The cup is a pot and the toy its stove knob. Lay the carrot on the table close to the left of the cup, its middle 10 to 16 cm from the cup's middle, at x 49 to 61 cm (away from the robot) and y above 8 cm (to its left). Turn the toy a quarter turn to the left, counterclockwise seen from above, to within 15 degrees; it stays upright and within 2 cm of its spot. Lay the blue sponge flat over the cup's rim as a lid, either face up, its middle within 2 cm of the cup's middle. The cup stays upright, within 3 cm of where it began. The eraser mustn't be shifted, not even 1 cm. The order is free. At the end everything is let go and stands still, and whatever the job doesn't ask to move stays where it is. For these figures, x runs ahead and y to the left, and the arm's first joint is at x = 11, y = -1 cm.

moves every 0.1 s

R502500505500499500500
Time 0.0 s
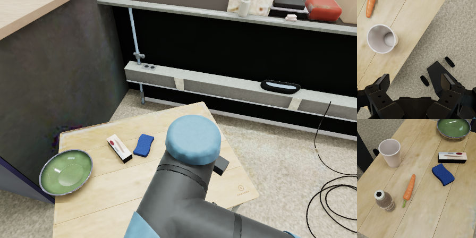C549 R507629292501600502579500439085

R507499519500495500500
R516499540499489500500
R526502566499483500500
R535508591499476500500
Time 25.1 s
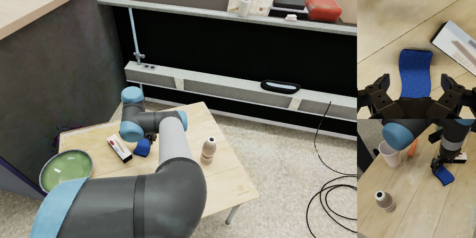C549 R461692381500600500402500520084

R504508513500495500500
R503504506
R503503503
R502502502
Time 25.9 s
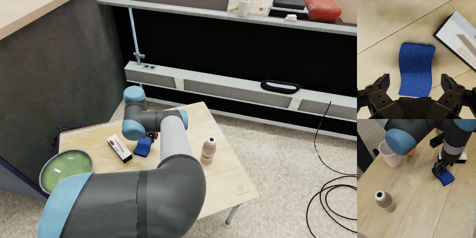C549 R462694384500600500401500517084

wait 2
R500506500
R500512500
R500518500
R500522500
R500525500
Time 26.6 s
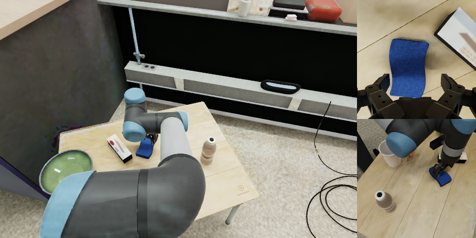C549 R462696384500600500401500517084

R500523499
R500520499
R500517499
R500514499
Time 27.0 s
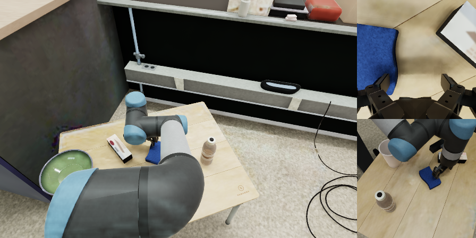C549 R462702385500600500401500517084

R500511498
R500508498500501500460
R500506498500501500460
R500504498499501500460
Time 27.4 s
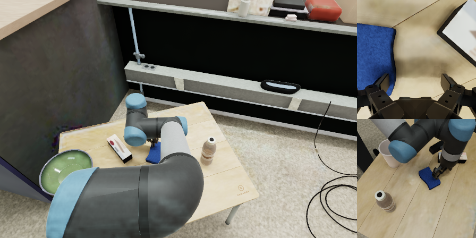C549 R462703385500600501402500517077

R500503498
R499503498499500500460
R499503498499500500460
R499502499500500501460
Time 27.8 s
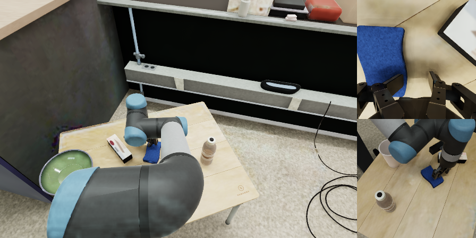C549 R462704384500600500402500518038

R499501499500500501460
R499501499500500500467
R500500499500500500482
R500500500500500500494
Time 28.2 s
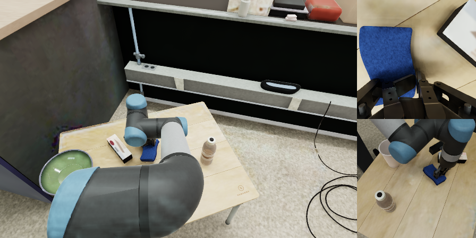C549 R462704384500600500402500518004

hold
hold
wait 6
R501488500
R500476500
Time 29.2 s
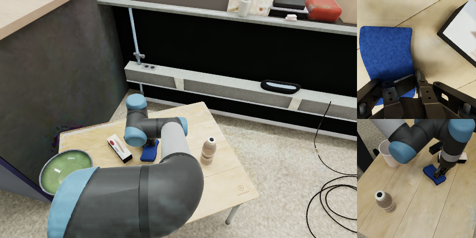C549 R462704384500600500402500518003

R504457497
R508440495
R516430488
R523425482
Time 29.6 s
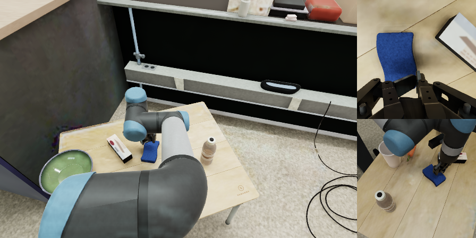C549 R464693382500600499402500518003

R532427475
R538430469
R543435464
R546439460
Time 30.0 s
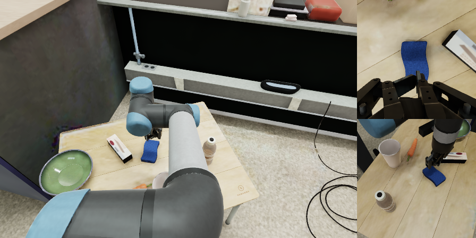C549 R472677376500600499402500518003

R546446460
R545452461
R533465471
R522476480
